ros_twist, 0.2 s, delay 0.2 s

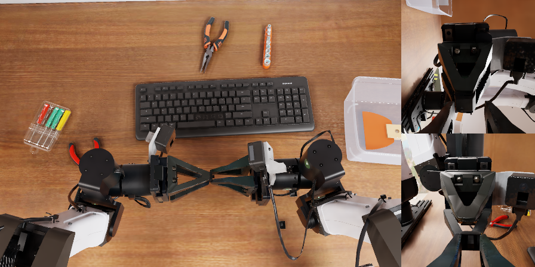R 217 -8 185, -1 100 0, 100 1 -2, 16. L 214 18 189, -1 -100 0, 1 0 100, 26. Camera 27 35 897, 36 -2 -93, -3 -100 1

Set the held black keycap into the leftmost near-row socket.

right_twist: {linear: {x: 0.000, y: 0.000, z: 0.000}, angular: {x: 0.00, y: 0.00, z: 0.00}}
right_gripper: {position: 0.012}
left_twist: {linear: {x: -0.001, y: -0.001, z: -0.001}, angular: {x: 0.01, y: -0.01, z: -0.01}}
left_gripper: {position: 0.018}
